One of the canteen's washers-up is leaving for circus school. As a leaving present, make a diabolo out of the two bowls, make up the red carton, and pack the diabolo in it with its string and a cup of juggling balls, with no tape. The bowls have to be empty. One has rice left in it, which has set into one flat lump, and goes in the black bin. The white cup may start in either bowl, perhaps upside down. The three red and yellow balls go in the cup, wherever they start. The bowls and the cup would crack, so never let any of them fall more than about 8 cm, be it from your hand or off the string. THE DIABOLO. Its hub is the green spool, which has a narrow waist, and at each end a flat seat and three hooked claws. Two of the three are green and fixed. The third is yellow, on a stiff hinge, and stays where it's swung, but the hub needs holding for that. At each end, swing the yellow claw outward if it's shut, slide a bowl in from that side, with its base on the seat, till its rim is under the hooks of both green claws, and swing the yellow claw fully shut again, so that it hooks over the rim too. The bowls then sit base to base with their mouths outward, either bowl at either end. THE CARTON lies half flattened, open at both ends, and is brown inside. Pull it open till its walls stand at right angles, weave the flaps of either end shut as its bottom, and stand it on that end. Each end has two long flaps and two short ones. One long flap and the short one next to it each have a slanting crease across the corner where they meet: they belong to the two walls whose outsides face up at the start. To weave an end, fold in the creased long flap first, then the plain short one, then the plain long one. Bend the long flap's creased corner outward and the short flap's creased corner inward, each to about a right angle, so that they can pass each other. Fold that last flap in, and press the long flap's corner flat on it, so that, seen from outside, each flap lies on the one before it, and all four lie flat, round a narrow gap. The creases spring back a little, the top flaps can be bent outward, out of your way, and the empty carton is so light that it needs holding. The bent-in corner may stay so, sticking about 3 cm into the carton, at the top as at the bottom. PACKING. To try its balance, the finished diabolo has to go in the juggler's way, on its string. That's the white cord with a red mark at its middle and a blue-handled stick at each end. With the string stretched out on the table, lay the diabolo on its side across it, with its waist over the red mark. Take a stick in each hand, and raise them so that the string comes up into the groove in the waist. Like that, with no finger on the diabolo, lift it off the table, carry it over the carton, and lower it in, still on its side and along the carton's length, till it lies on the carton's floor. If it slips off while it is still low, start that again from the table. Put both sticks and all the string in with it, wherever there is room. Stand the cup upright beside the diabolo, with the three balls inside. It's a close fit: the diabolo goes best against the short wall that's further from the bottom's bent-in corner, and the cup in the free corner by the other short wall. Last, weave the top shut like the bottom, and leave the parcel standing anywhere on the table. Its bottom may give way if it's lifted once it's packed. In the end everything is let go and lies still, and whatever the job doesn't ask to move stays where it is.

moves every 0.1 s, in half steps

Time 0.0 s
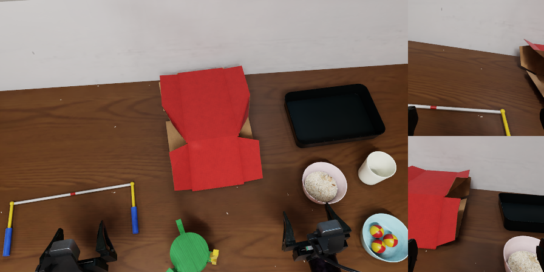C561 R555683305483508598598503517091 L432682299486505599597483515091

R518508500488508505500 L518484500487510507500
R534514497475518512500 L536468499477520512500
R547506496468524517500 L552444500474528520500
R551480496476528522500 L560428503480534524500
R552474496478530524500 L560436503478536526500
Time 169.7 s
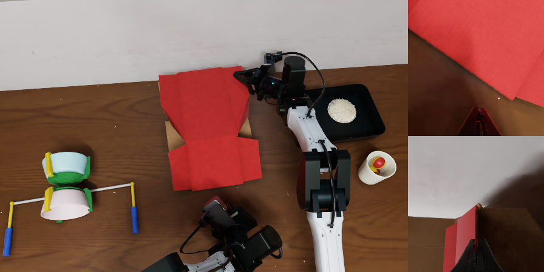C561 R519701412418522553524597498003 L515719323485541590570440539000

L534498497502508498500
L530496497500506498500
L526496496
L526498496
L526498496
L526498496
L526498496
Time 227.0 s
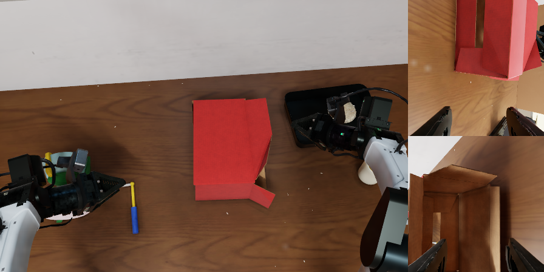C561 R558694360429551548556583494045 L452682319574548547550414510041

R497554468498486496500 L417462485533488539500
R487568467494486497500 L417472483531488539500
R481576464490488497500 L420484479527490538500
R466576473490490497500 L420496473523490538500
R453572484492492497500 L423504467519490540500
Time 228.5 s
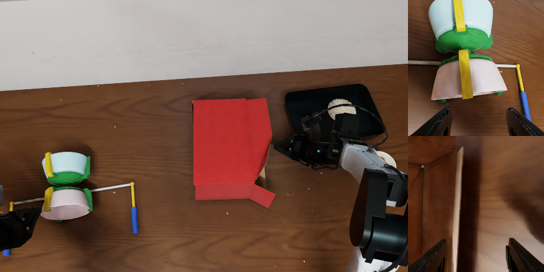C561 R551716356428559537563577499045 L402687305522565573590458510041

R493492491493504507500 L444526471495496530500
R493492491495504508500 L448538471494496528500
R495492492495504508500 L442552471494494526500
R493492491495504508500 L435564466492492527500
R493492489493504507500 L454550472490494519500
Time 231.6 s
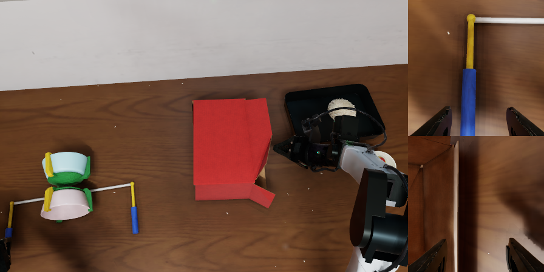C561 R550717355428559536561579494045 L372714294488573567598496521041

R498486500 L499504494
R498486502 L498502496
R500488502 L498502496
R500486502 L498502496
R500486502 L498502496
R500488502 L498502496
R500488502 L498502496
R500488502 L498502496
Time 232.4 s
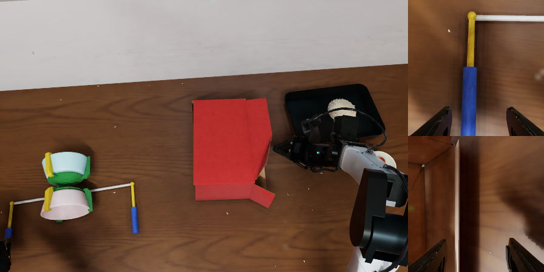C561 R550717355427558536560579494045 L372715294488573567598497522041

R500486502
R500486502
R500488502
R500488502
R500488502
R500488502
R478496504 L491514515
R455506504506500501500 L481530531
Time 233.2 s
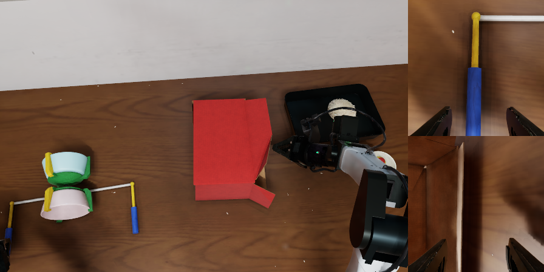C561 R548716356427557538561580497045 L371716294486573567598498522041

R436518500 L483542535
R438522497496504502500 L489536537
R460518499494508499500 L489516533
R474514500494508499500 L487508533
R480510502494508497500 L485506535
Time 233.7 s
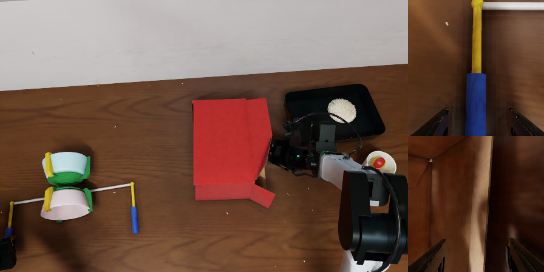C561 R537719355425555538558581498045 L370725298488574566598497521041

R478508504496506498500 L487506535
R484506503496506496500 L489502529
R488506503498506496500 L490496523
R492504503498506496500 L490494519
R490502505500504496500 L492494517
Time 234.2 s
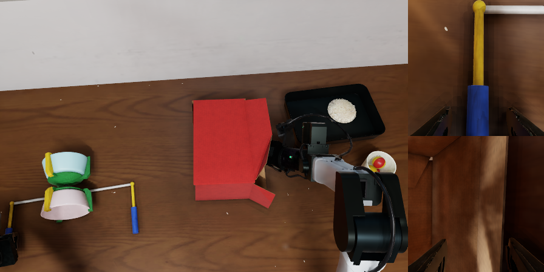C561 R532720354425555537558581496045 L369726300487574566598498522041

R488500505500504496500 L492494517
R488500505501504494500 L492494517
R492502505501504494500 L492494517
R497500506503504494500 L492494517
R503500506502504496500 L493494515
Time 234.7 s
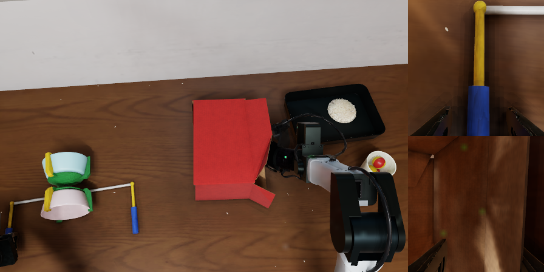C561 R529720354425555537558581496045 L369726300487574566598498522041

R505500506502504496500 L495494516
R505500506502504496500 L495494514
R505500506500504496500 L495494512
R506500504501504494500 L495494512
R505500506501504494500 L497494512
R505500506503502494500 L497494510
R504498504 L497494510
R504500504 L495494510
R504498504 L497494510
R504500504 L495494510
R504500504 L495494510
R504500504 L497494510
R504498504 L497494510
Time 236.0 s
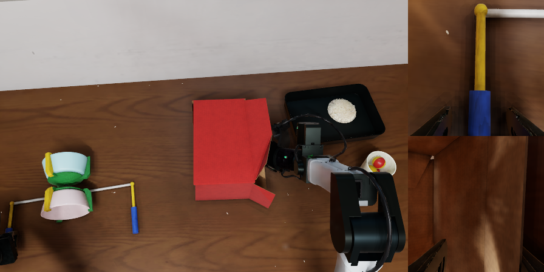C561 R530720354426555538558581496045 L369726301487574566598497522041

R504500504 L495494510
R504500504 L495494510
R504500504 L495494510
R504498504 L495494510
R504498504 L495494510
R504498504 L497494510
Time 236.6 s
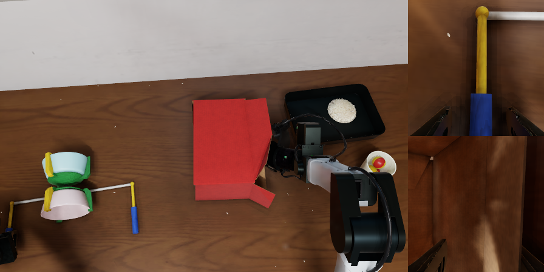C561 R530720355426556538559581496045 L368726301487574566598497522041

R504498504 L499496506
R504498504 L500498504
R504498504
R502498504
R500498504
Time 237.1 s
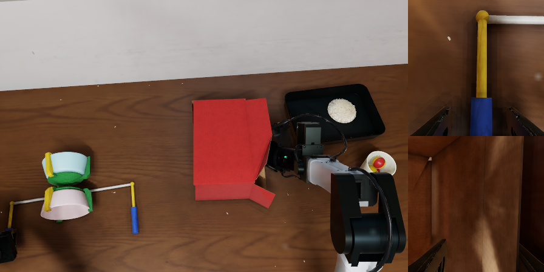C561 R530720355427556539560580496045 L368725302487574566597497522041

hold
R500498504500500500460 L500498500500500500460
R500498504500500500460 L500500500500500500460
R500496504502500500478 L502500500500500500482
R500496504 L502500500500500500486
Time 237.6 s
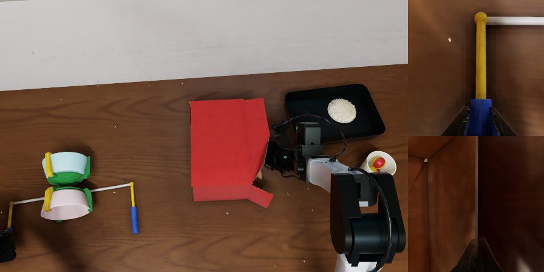C561 R530721354427557538560580495003 L368725302487574566597497522014

R500496504 L500500500500500500486
R500496504 L500500500500500500486
R500496504
R500496504
R500496504
R500496504
R511472491
R524448480
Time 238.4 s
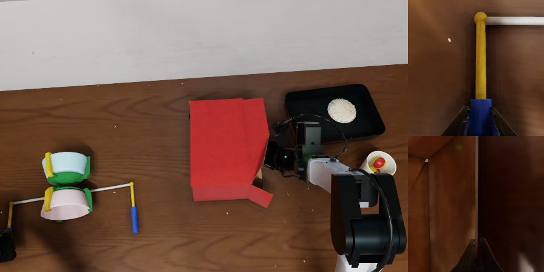C561 R530719354428558538560580495003 L368725302487574566597497522014

R530430473
R534422473
R541426469
R539434467
R531430469502498498498
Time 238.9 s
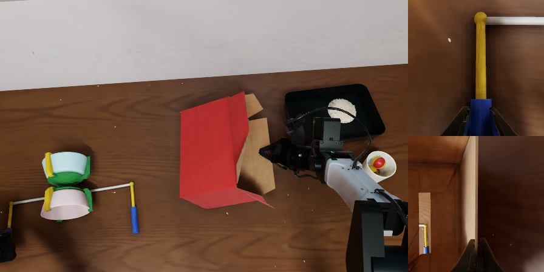C561 R536704347429559539562578494003 L368725302487574566597497522014

R525426468503496494498
R520422474505496492498
R521412486507498487498
R521406494510500481498
R518408498512502477498
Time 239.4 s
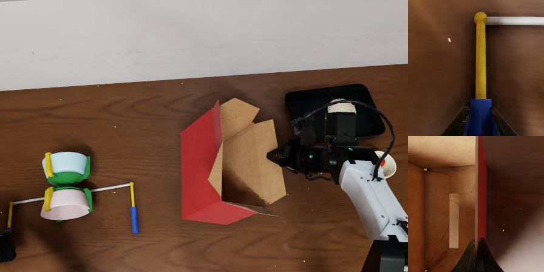C561 R538689339433566535568573493003 L368725302487574566597497522014

R516408495512502475498
R515410491508502475498
R509412491508500475498
R506436501510498483498
R505462510509498491498
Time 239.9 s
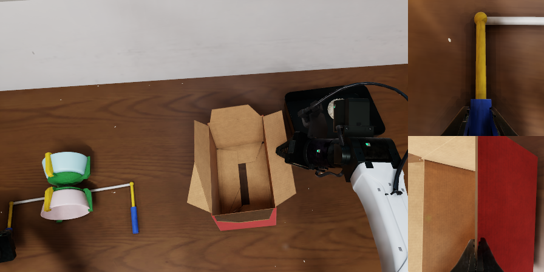C561 R541675335444574538578562495003 L368725302487574566597497522014

R489494511
R469512507
R457520506
R460532497494502503498
R474530494490506505498
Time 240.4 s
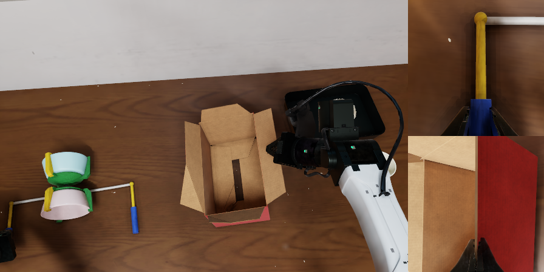C561 R535677336444573539580560500003 L368725302487574566597497522014

R484528495492506503498
R490528497494506503498
R492530497494504501498
R496526496492502501498
R498528496492502501498
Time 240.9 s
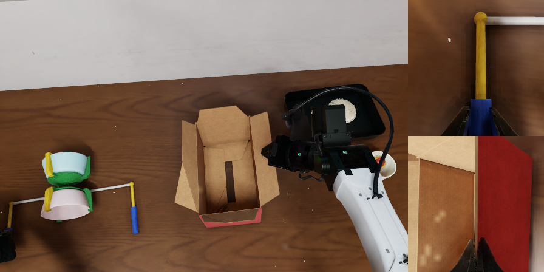C561 R533679336444573540579561498003 L368725302487574566597497522014

R496530498494502501498
R496534498494502501498
R496534496492502501498
R496528496492502499498
R496522498492500499498
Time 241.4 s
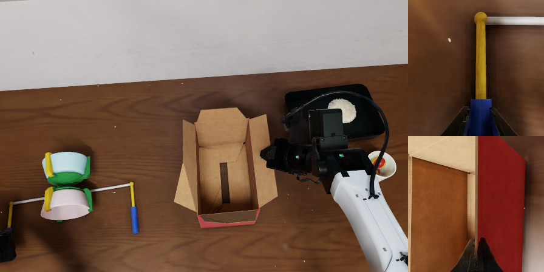C561 R532682336444573540579561498003 L368725302487574566597497522014

R498520498494500501498
R500518498494500501498
R498518498494500501498
R500518498494500501498
R500518498494500501498
R500518498494500501498
R498518498494500501498
R500518498494500501498
R500516500494500501498
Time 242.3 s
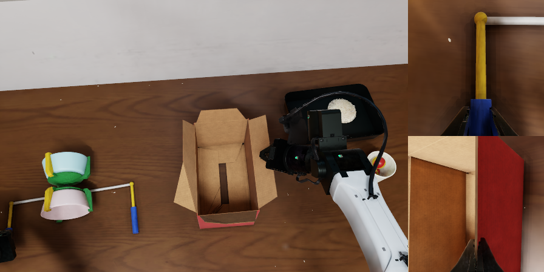C561 R532682336444573540579561498003 L368725302487574566597497522014

R498514500494500501498
R498514500494500501498
R498514500
R500514500494500501498
R500514500494500501498
R498514500
R500514500
R500514500
R498514500
R498514500
R500514500
R500514500
R500514500
R500514500
R498514500
R498514500494500501532
R498510500496500502532
R500508500496500502520
R500508500
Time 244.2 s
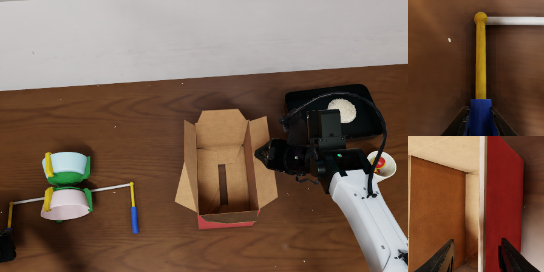C561 R532683336444573539579562498034 L368725302487574566597497522014

R500508500
R500508500
R500508500
R519474494
R535436487
R547396492506500499500
